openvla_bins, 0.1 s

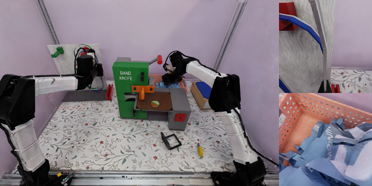R 192 -73 902, -21 30 93, 92 -26 29, 72. L -259 -163 805, -4 -48 88, 100 -2 3, 2. Camera 647, -1 -77 -64

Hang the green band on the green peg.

128 128 128 128 128 128 201 128 128 128 128 128 128 0
